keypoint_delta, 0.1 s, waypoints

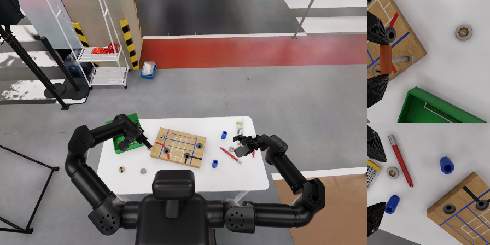R 333 1121 544, -25 91 34, -46 -42 78, 69. L -250 1162 588, 18 97 16, -67 1 74, 50. Camera 1327, 0 84 55, 100 1 0

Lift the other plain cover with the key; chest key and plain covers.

R500500500502502496498498504 L452498529532499469473500530
